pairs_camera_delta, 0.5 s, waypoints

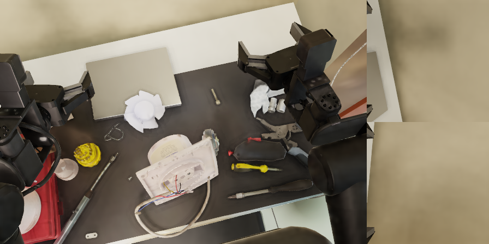R 156 -178 683, -35 -80 48, 93 -34 11, 107. L -231 -95 660, 8 -69 72, 99 1 -10, 107. Camera 789, 0 -25 -97

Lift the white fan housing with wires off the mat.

L: position x=+103 y=+31 z=-48 rotation rx=+10.1 ry=+30.3 rz=-0.2
